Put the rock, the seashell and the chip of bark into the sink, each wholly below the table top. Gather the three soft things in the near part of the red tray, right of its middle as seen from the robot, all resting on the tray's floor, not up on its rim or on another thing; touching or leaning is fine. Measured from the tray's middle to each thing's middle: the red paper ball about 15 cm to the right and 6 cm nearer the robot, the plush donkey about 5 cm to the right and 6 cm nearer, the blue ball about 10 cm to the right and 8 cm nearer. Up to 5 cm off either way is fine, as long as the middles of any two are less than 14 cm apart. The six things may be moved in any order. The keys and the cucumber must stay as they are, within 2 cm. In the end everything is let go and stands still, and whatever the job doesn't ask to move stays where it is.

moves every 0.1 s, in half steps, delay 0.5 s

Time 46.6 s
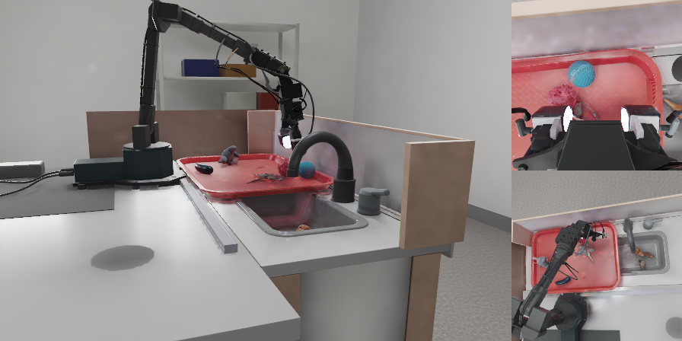C512 R526532478518598504475500597053

R531518532
R536530541
R537540539501500502500
R521550521
R509554508
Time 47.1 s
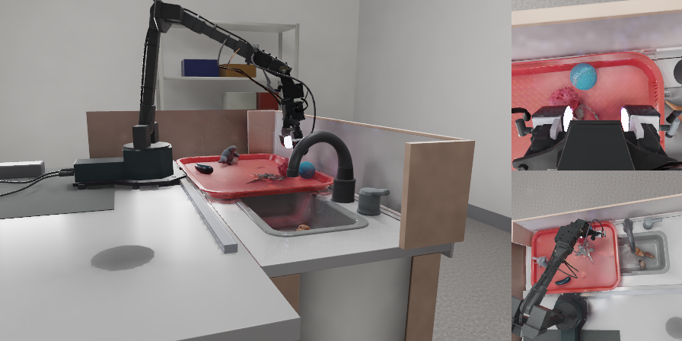C512 R527533479518598504476500597053

R501544502
R496540501
R496532501
R498524501
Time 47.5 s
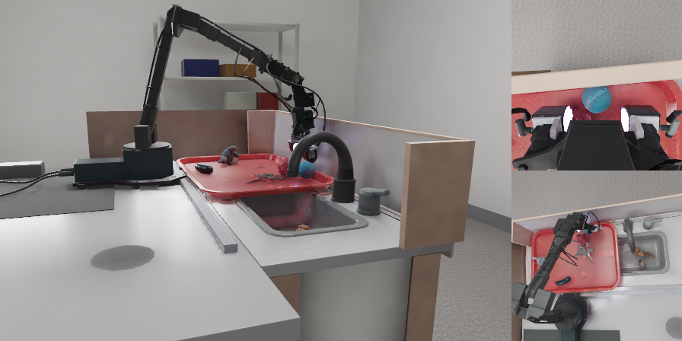C512 R533539485515599504475500597053

R497514500500500500494
R496510501500502500494
R496506501500502500488
R497506503501500502488
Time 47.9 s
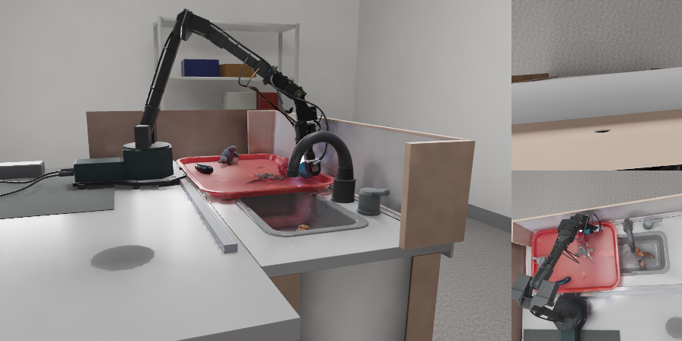C512 R534546486517599504476500597053

R498504501500500500488
R498504501500500500488
R498506501500500500488
R498504501500500500488
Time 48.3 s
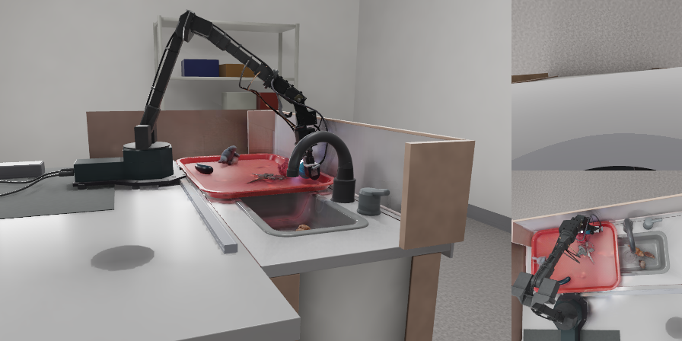C512 R534548486517599504476500597044

R497506503501500502494
R498504504500500500494
R500468497500500500494
R500434494501500502504
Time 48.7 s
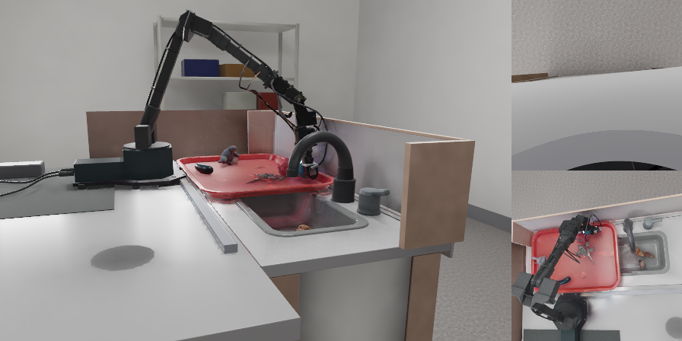C512 R534548486517599504476500597031

R484420488
R464422481500502494500
R469458482
R486488491
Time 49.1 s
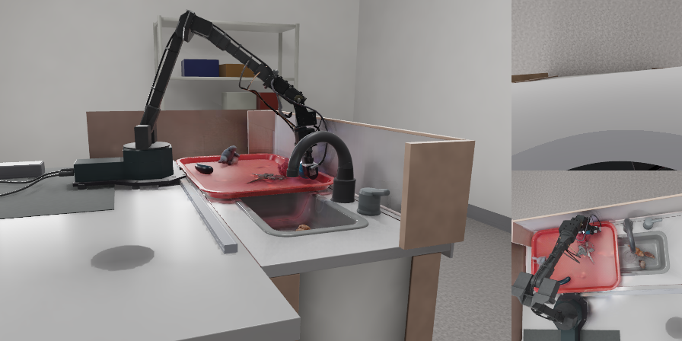C512 R534548486516599504476500597031

R495502497
R496504498
R496504498
R496502498
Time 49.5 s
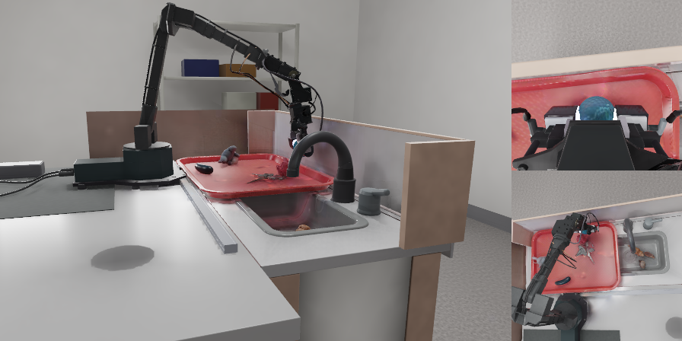C512 R530534484517598504477500597031

R496502498
R496504498
R496504498
R496502498
R496502498
R496504498
R496504498
R496504495
R494504500
R467500486500498503500
R441494472498500507500
R452492476500502506500
R452492476500500506500
R437496470498500507500
R430496466498502507500
R433496466498502507500
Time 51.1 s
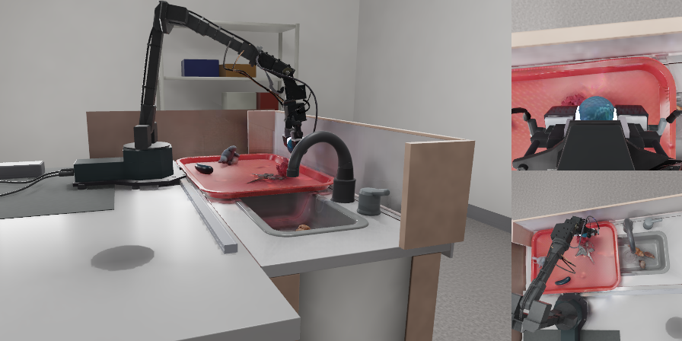C512 R524533481515599504476500597031

R430500468498500510500
R430500468498502507500
R431510470498502507500
R430516471498500507500
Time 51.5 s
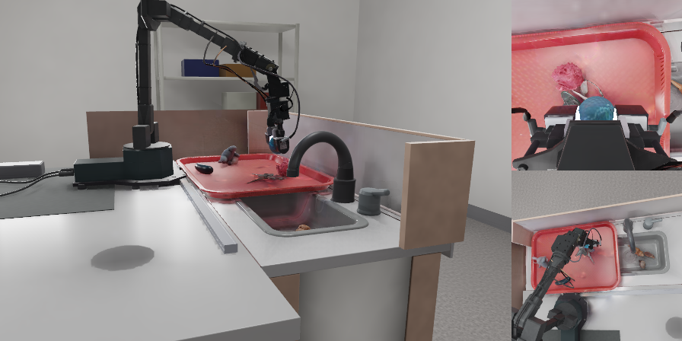C512 R515532477512599503476500597031

R431518473498500507500
R444528475498502507500
R456538480497502505500
R466536485
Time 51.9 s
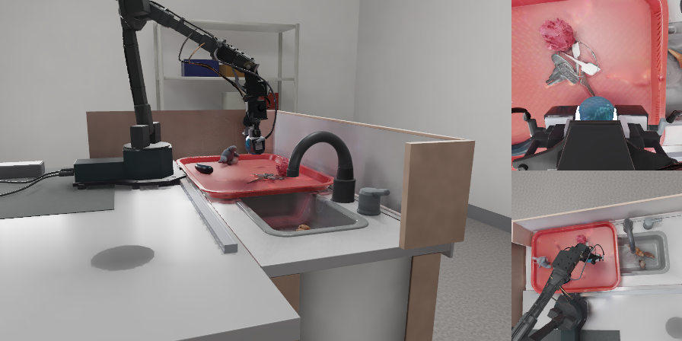C512 R502532471507600502476500597031

R479522492500500503500
R492522497
R499528498
R494530500
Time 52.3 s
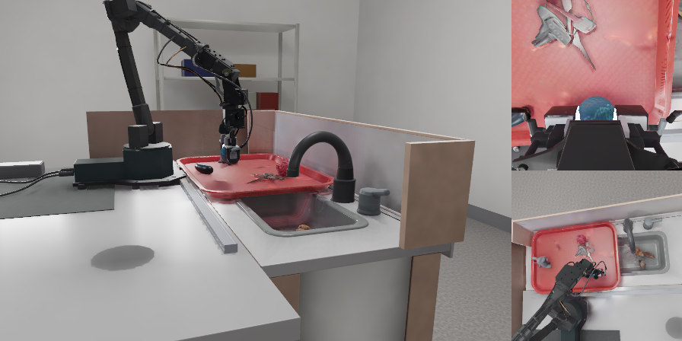C512 R489536466500600501476499597031

R494524500
R496520498
R496520498
R494520500
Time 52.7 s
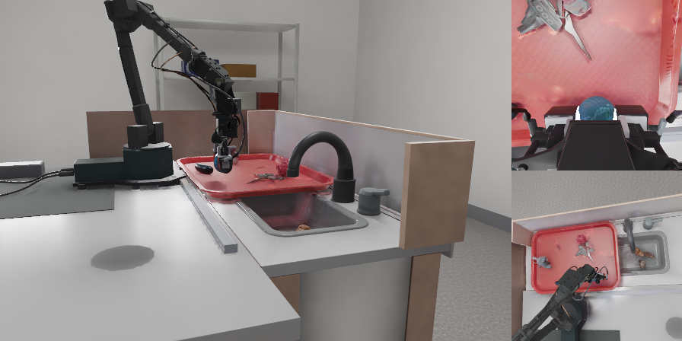C512 R486541464500600500476500597031

R496520501
R494516500
R496508498500500500523
R497504500500500500523
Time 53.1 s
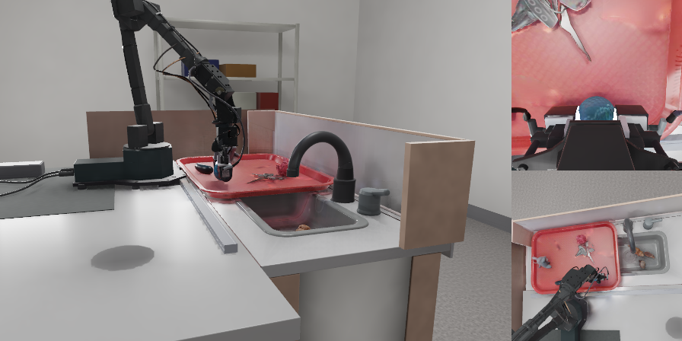C512 R486545464500600500476500597031

R497504500500500500514
R497504500
R497504500
R497504500
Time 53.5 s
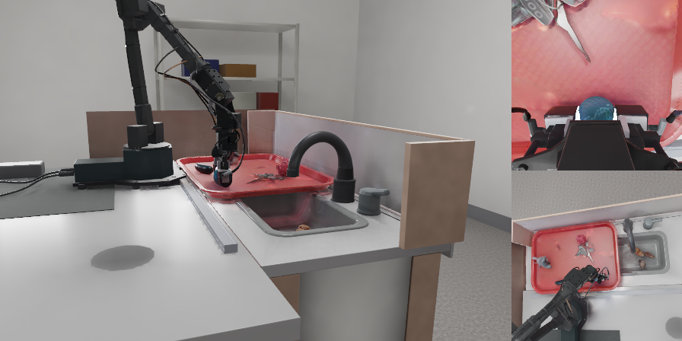C512 R486547464500600500476500597039

R497504500
hold
hold
hold
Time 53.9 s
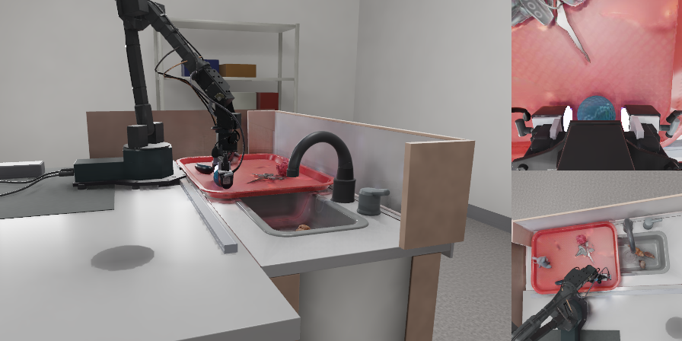C512 R486547464500600500476500597053

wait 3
R503464500
R504428502
R509416508499488496500
R510420518498476494500
R502446541499468496500
R499464559499464496500
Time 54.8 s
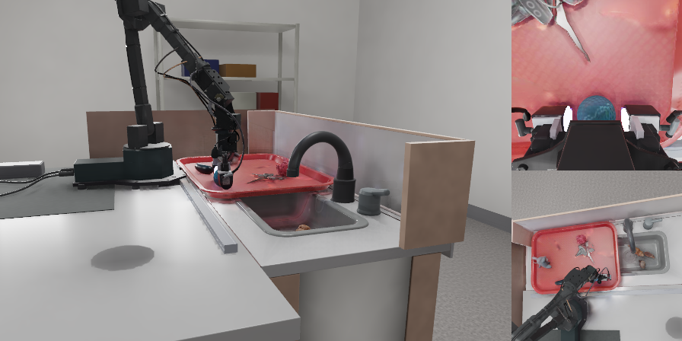C512 R485547464499600501476499597053

R495480571499462498500
R492490573500462500500
R492492573500462500500
R488494574500462500500
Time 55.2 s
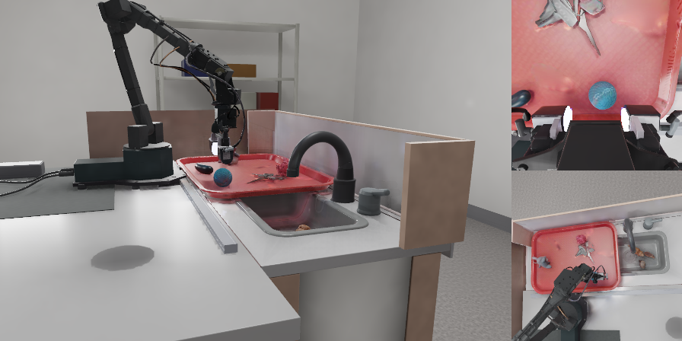C512 R485534467498600501467499594053

R487498573500462500500
R487496573500462500500
R491496569500466500500
R493496562500470500500
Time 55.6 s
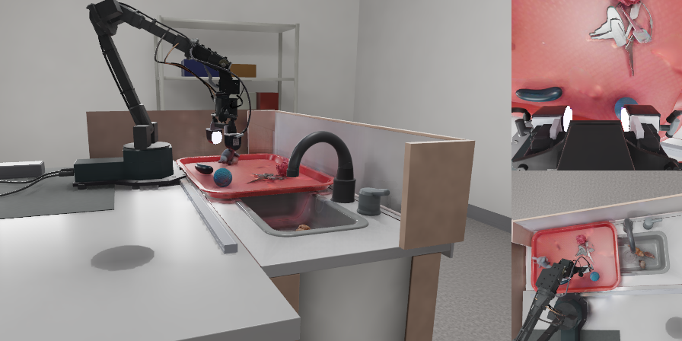C512 R485530481500600500442500582053

R495494549500476500500
R497494540500484500500
R498494534502490499500
R498496528502492499500
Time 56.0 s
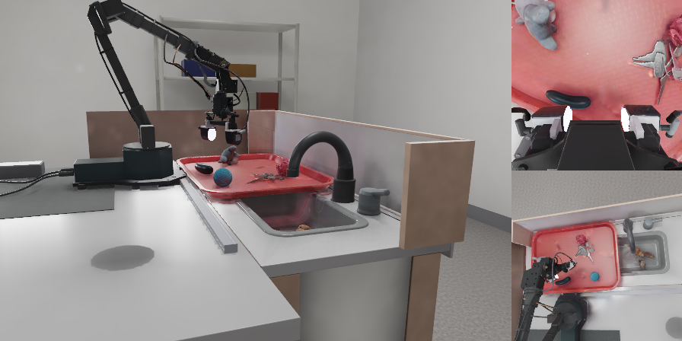C512 R483530495500600500423500564053

R499496523500494500500
R500496521500494500500
R500496521501494502500
R497496518501496502500
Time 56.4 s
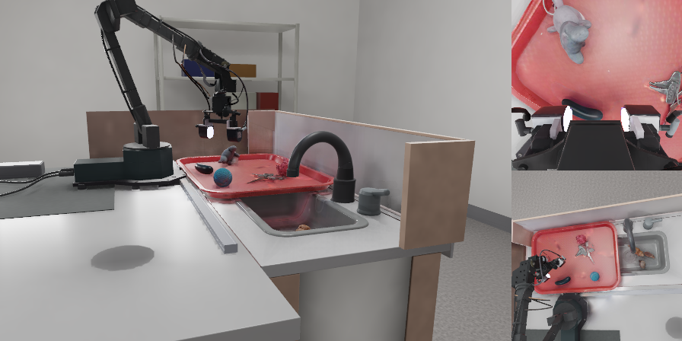C512 R482530503499600499414500551053

R499496520500494500500
R499496517
R499496511
R501496507
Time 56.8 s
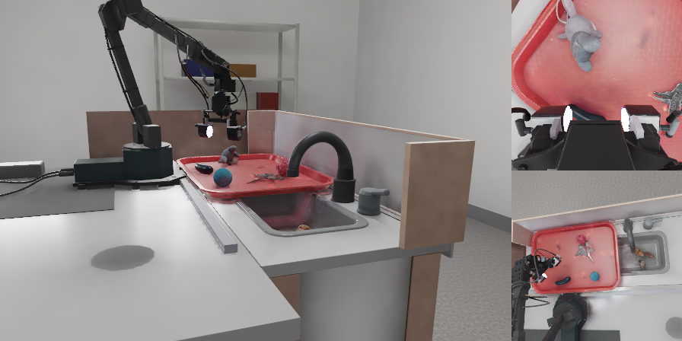C512 R481530507499600499412500547053

R500496506
R501496504
R501496504
R501496507
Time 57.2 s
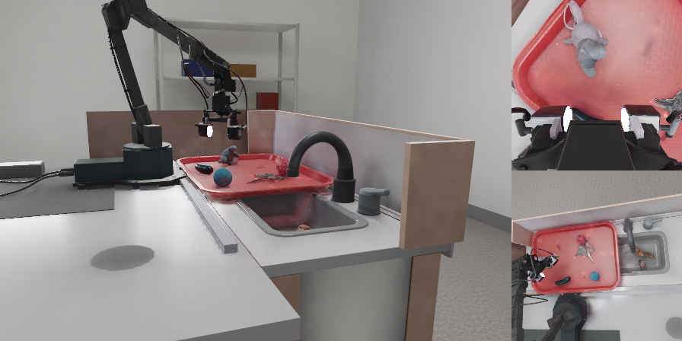C512 R481530510499600499410500544053

R501496504
R501496504
R501496504
R500496506
R498496504
R500496506
R501496504
R505502527
R511508552
R511520565
R511528567
R507542542
R502554520
R498548507
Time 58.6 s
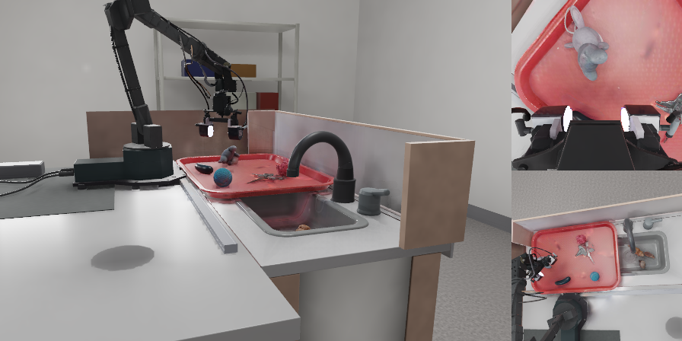C512 R482530513499600498410500544053

R492544499
R494530502
R494522502
R497510503502500499494
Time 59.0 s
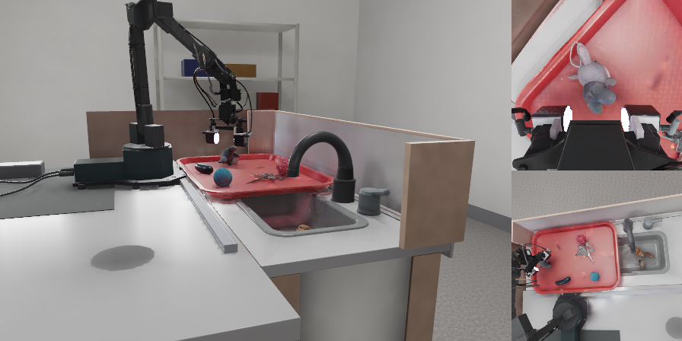C512 R485537522500600499410501543053

R494504502503500500494
R497500503501502502488
R497498503500502500488
R497498503500500500488
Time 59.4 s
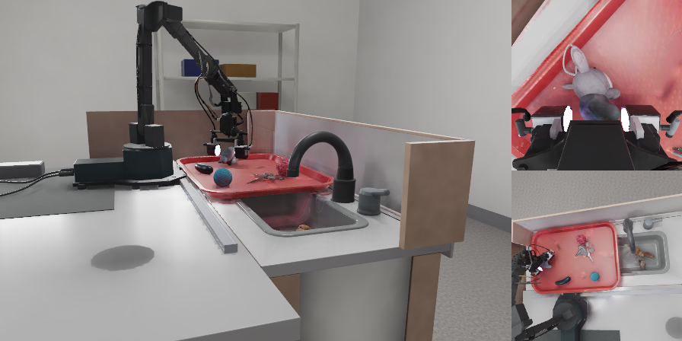C512 R485545523500600499410501543053

R497498505500500500488
R498500504501500502488
R497498503501500502488
R497500503500502500488
